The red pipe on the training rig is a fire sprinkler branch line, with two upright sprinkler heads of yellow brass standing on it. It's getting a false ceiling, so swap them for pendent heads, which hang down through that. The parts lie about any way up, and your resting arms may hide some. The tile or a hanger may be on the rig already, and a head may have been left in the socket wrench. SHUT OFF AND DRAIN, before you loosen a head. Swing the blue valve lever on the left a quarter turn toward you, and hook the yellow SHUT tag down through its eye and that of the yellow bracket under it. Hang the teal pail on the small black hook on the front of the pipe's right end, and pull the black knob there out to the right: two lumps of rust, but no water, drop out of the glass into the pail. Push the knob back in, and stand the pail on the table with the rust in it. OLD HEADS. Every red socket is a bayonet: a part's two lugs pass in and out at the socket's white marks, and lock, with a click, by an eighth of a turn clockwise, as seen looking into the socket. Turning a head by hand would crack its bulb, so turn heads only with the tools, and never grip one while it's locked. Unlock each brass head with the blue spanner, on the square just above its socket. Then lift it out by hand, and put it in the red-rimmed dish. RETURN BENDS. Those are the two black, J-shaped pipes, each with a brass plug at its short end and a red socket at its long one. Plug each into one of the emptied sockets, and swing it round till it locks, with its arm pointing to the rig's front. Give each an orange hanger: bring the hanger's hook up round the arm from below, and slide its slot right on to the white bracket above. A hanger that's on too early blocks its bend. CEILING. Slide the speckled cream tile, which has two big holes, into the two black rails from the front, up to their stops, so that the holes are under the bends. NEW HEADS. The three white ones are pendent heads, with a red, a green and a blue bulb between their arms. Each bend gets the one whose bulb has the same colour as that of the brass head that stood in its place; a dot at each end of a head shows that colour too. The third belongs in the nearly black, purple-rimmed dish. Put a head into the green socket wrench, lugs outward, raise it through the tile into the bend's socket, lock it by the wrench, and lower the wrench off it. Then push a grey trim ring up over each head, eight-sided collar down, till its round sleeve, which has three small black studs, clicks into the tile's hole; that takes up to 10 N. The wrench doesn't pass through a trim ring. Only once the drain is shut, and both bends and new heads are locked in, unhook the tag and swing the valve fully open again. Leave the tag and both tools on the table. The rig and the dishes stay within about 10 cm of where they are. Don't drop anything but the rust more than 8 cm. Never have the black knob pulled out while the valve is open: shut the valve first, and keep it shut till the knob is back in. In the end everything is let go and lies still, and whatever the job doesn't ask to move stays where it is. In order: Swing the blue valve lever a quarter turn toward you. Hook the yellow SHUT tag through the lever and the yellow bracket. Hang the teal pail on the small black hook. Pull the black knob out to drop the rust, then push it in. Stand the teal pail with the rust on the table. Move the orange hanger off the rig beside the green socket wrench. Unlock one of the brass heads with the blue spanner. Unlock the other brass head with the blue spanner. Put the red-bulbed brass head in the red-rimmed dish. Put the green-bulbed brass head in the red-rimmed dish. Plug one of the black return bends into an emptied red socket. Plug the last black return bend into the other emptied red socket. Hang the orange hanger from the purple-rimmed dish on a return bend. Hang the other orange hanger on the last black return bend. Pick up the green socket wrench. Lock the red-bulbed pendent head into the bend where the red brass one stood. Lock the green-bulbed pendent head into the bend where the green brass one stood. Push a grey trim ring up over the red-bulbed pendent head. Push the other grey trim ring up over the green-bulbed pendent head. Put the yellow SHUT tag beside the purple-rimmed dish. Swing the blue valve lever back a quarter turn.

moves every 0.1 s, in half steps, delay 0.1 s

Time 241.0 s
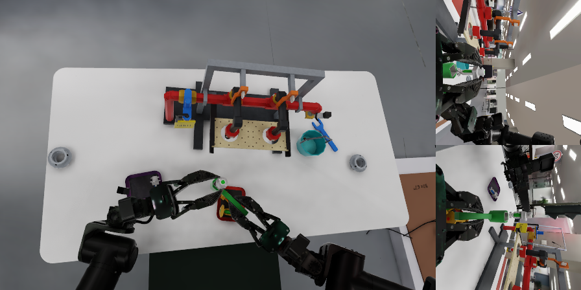C573 R540689259429525566568500573014e659639184 L531663268592474528529499404029e454646176

R498504498 L504506501
R496504497 L502504498
R496502497 L502504498
hold
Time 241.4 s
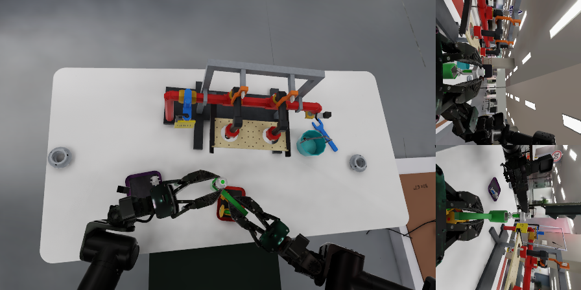C573 R540689259429525566568500573014e659639184 L531664268592474528529499404029e456647177

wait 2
L500504500502498500490
L502506502
L500510502
L500510502
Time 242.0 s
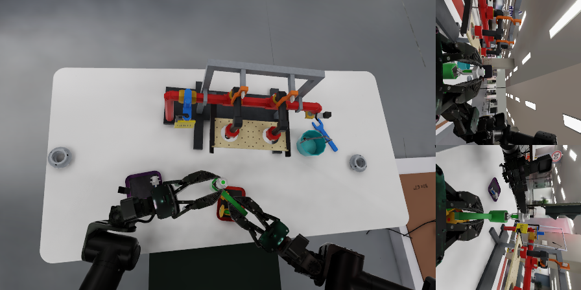C573 R540689259429525566568500573014e659639184 L532665268592474528529500404029e457648177

L500512502
L500512500
L500512500
L500510500
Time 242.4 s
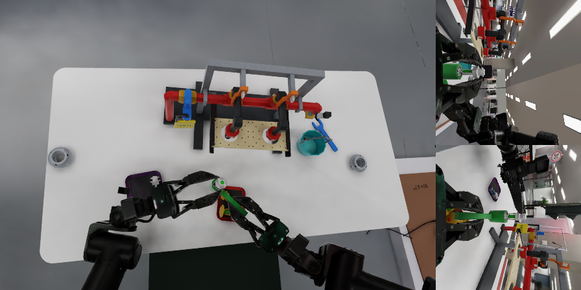C573 R540689259429525566568500573014e659639184 L532667268592474529530500404029e458648178

L500512502
L500514502
L500514502
L500514500
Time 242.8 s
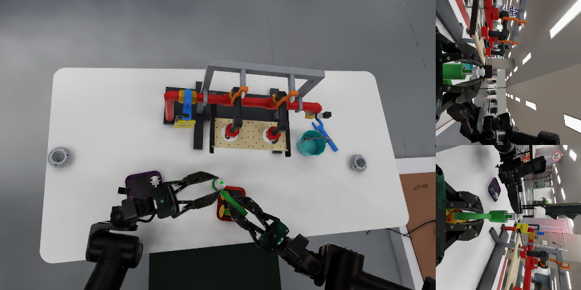C573 R540689259429525566568500573014e659639184 L532670268592474528530500404029e460649178

L500514500
L500512500
L500512502
L500514502
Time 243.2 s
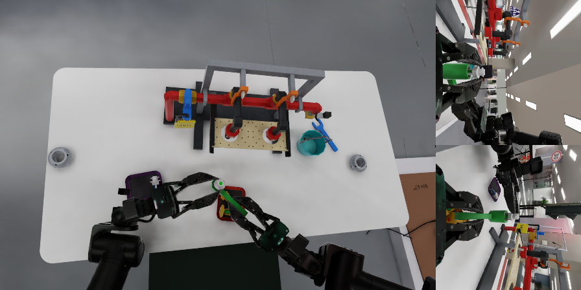C573 R540689259429525566568500573014e659639184 L531672268592474528530500404029e462650179

L500512502
L500512502
L500510502
L500506502
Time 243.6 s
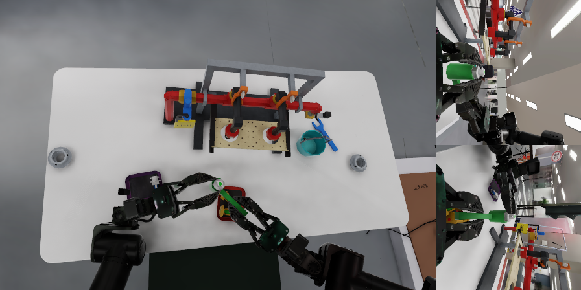C573 R540690259429525566568500573014e659639184 L532675268592474528529500404029e464651180

hold
hold
hold
L498502500500500502514
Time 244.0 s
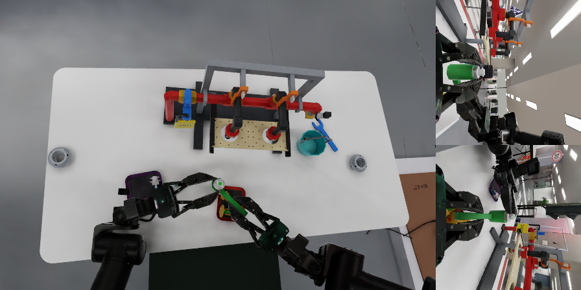C573 R540690259429525566568500573014e659639184 L532675269592474528529500404029e464651181

L498502500500500502513
L500500500500500502510
L500500498
hold
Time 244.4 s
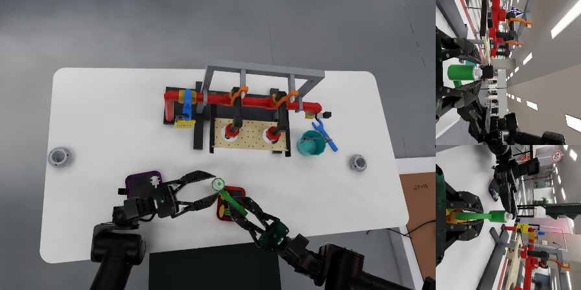C573 R540690259429525566568500573014e659640184 L531675269592475529530500405040e464651181

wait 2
L498500500
L496500499
R500500502497504504490 L483504495
R499500504497506506490 L469508492
R507508503495516507490 L455500491498494500500
R517514505495526507490 L451488491498490502500
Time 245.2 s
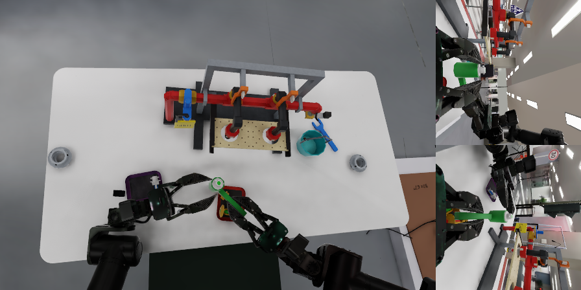C573 R539689259431523568571503571014e658641183 L528676267593475528529500404040e462650179

R531518498495534503490 L448472494495482505500
R546520495496542499490 L445462502492474509500
R561524487500544492490 L436462504489466512500
R575526482503544484490 L431464511487460514500
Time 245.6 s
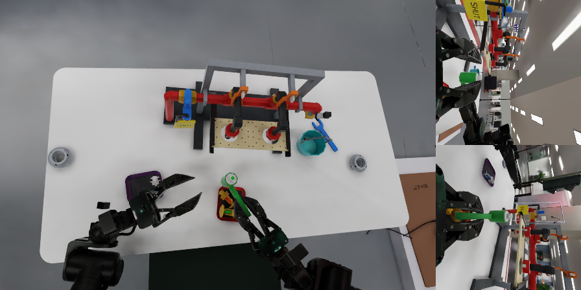C573 R547691260451523584587505549014e653644176 L516670268587481546546498411040e450643169

R578526486501544482490 L415480516487458514500
R573524494501542484490 L402494522487456516500
R555514521502536490490e463518470 L402502524485454515500
R542510545501530494490e458522484 L408500523485454515500e466436465
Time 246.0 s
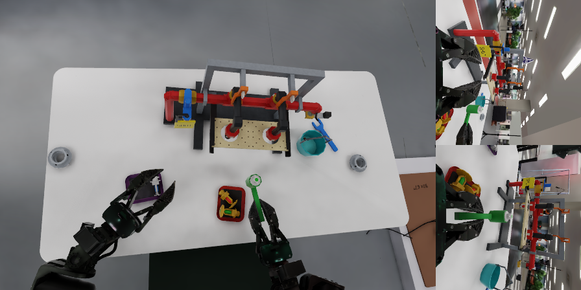C573 R562695259482525595598494520014e648647169 L496667275567495574574496433040e437628158

R530498579500524502490 L432502515487460514500e475448473
R517494601499520506490 L447500512489464512500
R510478608501516506490 L473500505492474509500
R506474597500512508490 L492498500495484507500
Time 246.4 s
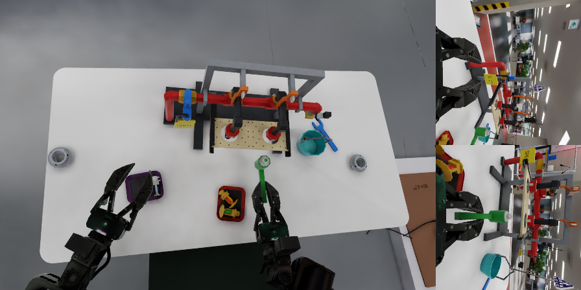C573 R566694275497526596600496504014e640651170 L482667279542508590591499458040e432618154

R506472573501510506490 L498498500495492503500
R506472552502508502490
R503476527
R504478511
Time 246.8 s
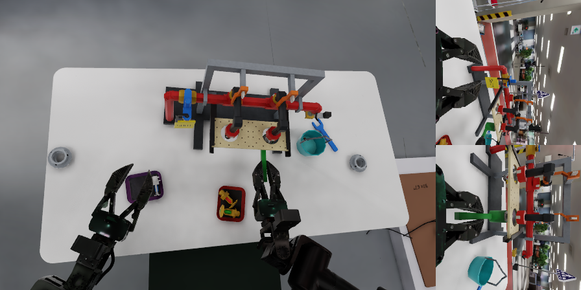C573 R567689288502526597600500498014e635654176 L481667278537511592593501462040e431615153

R504490503e498500491
R504498501e498500491
R504504499
R502502498
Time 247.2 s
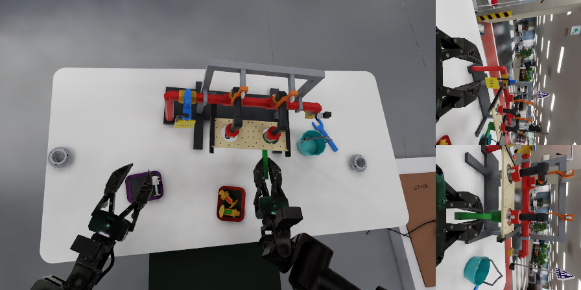C573 R567687289502526597600500498014e635654176 L481667279537511592593501463040e431615153

R502502498
R502502498
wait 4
R504500503504498501490
R505500505508498502490
R504500501
R500498498
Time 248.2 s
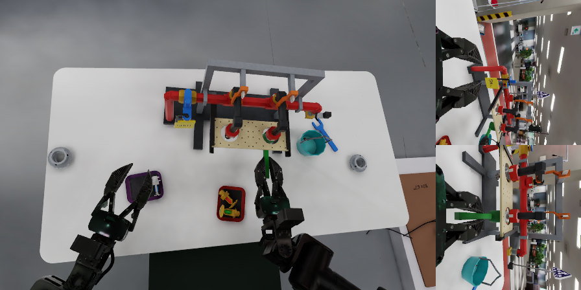C573 R567686289502522597600501498014e635654176 L481667279537511592593500463040e431615153

R498490500
R500490500
R500488500
R500488500
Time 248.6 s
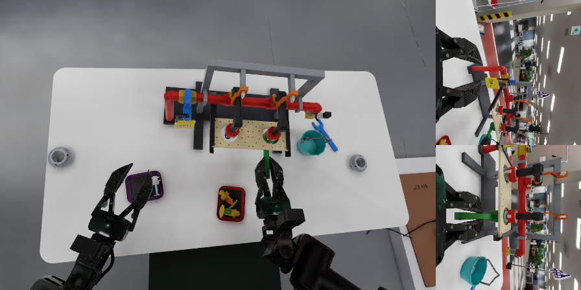C573 R567685289501522597600501498014e636654176 L481667279537511592593500463040e431615153

R500490500
R500494500
R502494500
R502494500
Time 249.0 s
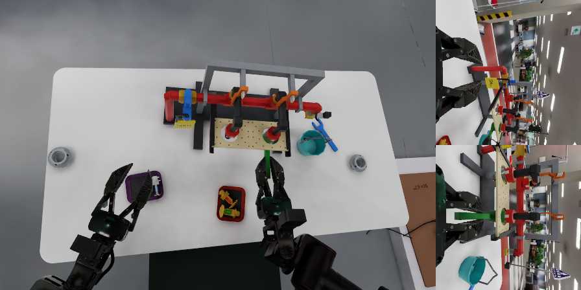C573 R567683289501522597600501498014e636653176 L481667279537511592593500463040e431615153

R502494502
R500496502
R502496500
hold
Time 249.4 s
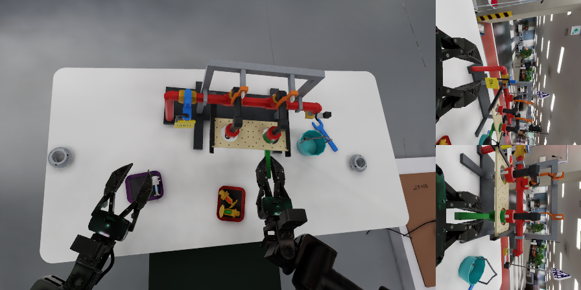C573 R567682289501523597600501498014e636653176 L481667279537511592593500463040e431615153

hold
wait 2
R504500501500492500490
R506500501498484500490
R512500500500480500490
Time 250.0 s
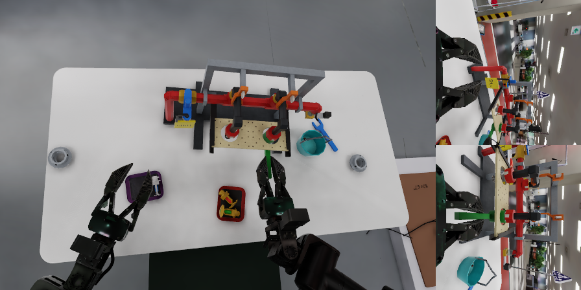C573 R568682289497523597600501502014e639652177 L481667279537511592593500463040e431615153

R512498500500478498490
R514500501500478498490
R514498503500476500490
R516500503500476498490
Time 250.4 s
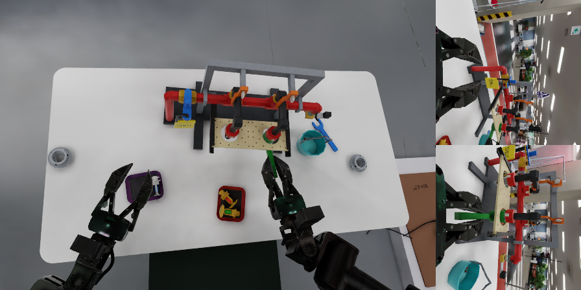C573 R570682289481523595598501519014e650647178 L481667279537511592593500463040e431615153

R515498505502476498490
R510500502500484500490
R511500504500484498490
R509500504500476500490
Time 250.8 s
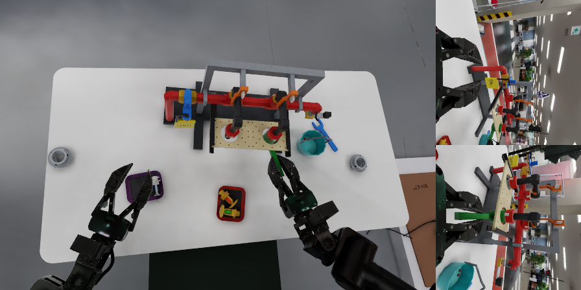C573 R572682289468523592594500533014e659640180 L481667279537511592593500463040e431615153

R511500506500478498490
R513500507500480498490
R511500506500476500490
R513502507500480498490
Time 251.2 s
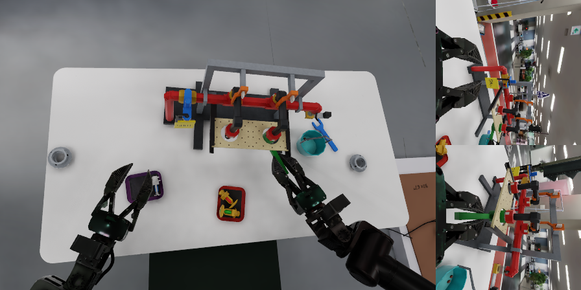C573 R574682290453524585587501549014e664634182 L481667279537511592593500463040e431615153

R513502509502480498490
R513502509500476500490
R513502509500480498490
R512500511500480498490
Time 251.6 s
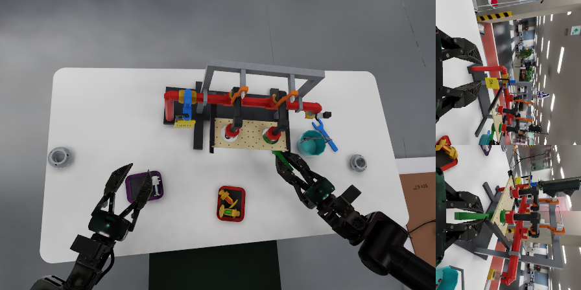C573 R576682291439523576578500562014e668630185 L481667279537511592593500463040e431615153

R512502511500478500490
R514500511502480498490e500496510
R509500508500490498490
R503502505
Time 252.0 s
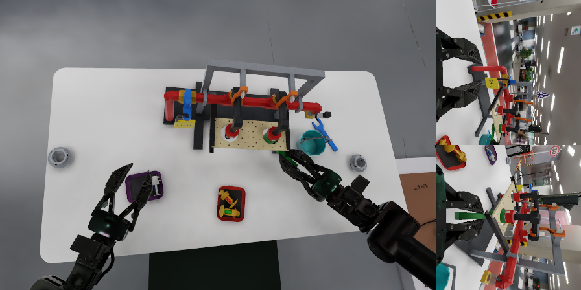C573 R578682293429524567569499573014e669628187 L481667279537511592593500463040e431615153

hold
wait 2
R496506499500506500490
R494514497500510502490
R493530493500506502490
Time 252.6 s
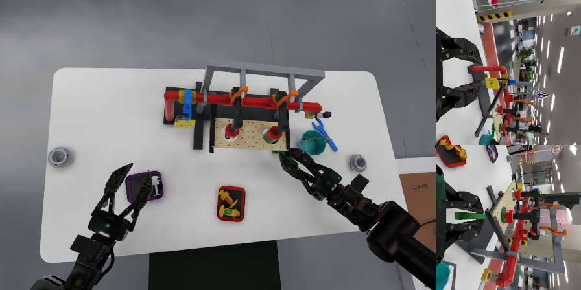C573 R578683293431524568570499571014e669629187 L481667279537511592593500463040e431615153

R497544495
R501556496
R499556496
R500544498
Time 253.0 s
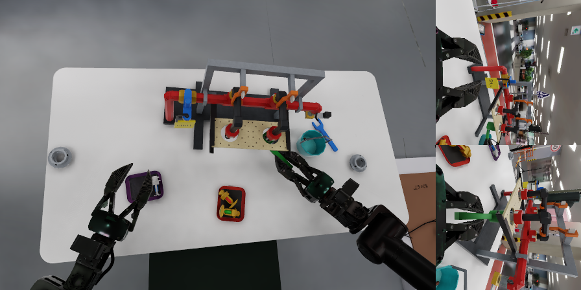C573 R577690293432523570572499570014e665634186 L481667279537511592593500463040e431615153

R500532498
R500518498
R499508496
R498504498
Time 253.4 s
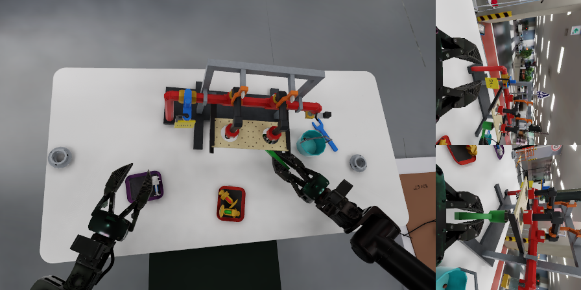C573 R577695293432523570572499570014e662636186 L481667279537511592593500463040e431615153

R500504498
R499504496
R499504496
R500504498
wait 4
R510502480500504500490
R520504457
R543512445498506500490
R563516447498510500490
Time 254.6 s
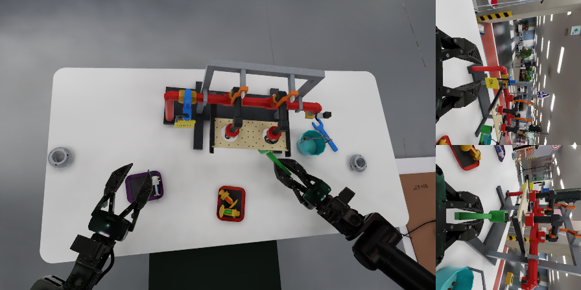C573 R580696287434523571573499568014e664635183 L481667279537511592593500463040e431615153

R587520450498514500490
R603522453496516499490
R611530454496516497490
R606528455498516498490
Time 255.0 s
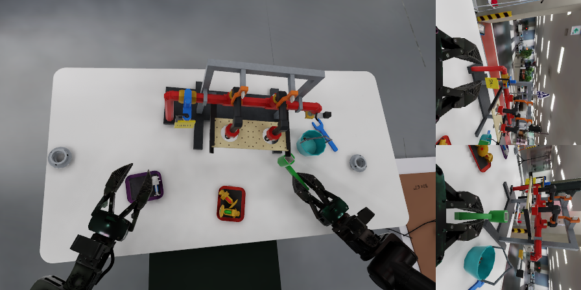C573 R597699277440523577579500561014e669629176 L481667279537511592593500463040e431615153

R591536462496514497490
R573540471496512497490
R546536484498508500490e482518476
R526536491e477526481
